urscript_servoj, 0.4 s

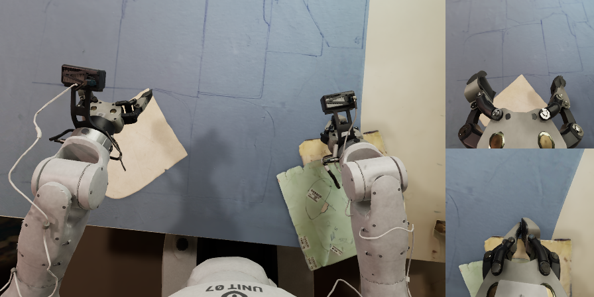R joints -93 -75 87 -115 -78 -1 70, 395 -242 23, 53 8 -84, 18 -98 2, 0. L joints 88 -57 -82 -126 61 17 -56, 456 248 182, 80 -12 -59, -14 -99 0, 120. Camera 300 -2 865, 4 4 -100, 0 -100 -4
servoj([-1.6228, -1.3032, 1.5130, -2.0094, -1.3662, -0.0090, 1.2198]) # right
rq_move(255) # right
servoj([1.5418, -1.0004, -1.4225, -2.2057, 1.0724, 0.3012, -0.9762]) # left
rq_move(0) # left

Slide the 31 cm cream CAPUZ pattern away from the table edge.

servoj([-1.6239, -1.3028, 1.5100, -1.9916, -1.3690, -0.0085, 1.1972]) # right
